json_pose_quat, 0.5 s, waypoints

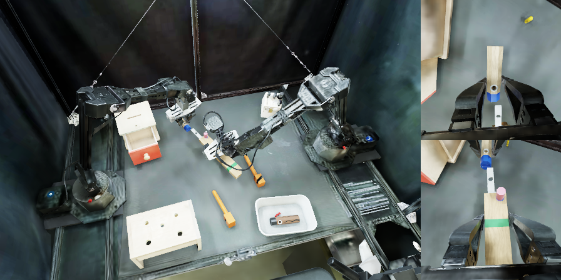R 99 18 69, 67 32 -67, 44 -90 1, 41. L 240 103 63, 16 11 -98, 45 -89 -2, 25. Camera -510 150 905, 60 -13 -79, -22 -97 -1
{"right": {"position": [0.099, 0.018, 0.069], "rotation": [0.087, -0.891, -0.209, -0.394], "gripper": 0.041}, "left": {"position": [0.240, 0.103, 0.063], "rotation": [0.033, -0.969, -0.229, -0.092], "gripper": 0.025}}

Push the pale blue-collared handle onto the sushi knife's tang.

{"right": {"position": [0.100, 0.017, 0.069], "rotation": [0.086, -0.891, -0.208, -0.395], "gripper": 0.025}, "left": {"position": [0.241, 0.102, 0.067], "rotation": [0.025, -0.968, -0.230, -0.092], "gripper": 0.000}}
